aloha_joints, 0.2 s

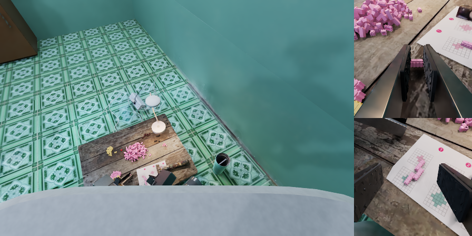R joints 113 -105 -143 -45 19 27 -11, 325 169 54, 40 58 -71, 82 -57 -1, 58. L joints -66 -75 124 -75 -11 -16 10, 371 278 22, 73 -51 -45, -57 -82 0, 13. Torso joints 22. Base. Camera 63 3 984, 60 1 -80, 0 -100 -1
[-1.160, -1.306, 2.171, -1.305, -0.188, -0.286, 0.182, 0.13, 1.979, -1.831, -2.491, -0.794, 0.333, 0.474, -0.191, 0.62, 0.022, 0.000, 0.000, 0.000]

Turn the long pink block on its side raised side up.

[-1.162, -1.306, 2.172, -1.298, -0.188, -0.291, 0.182, 0.09, 1.979, -1.831, -2.491, -0.794, 0.333, 0.474, -0.191, 0.60, 0.022, 0.000, 0.000, 0.000]
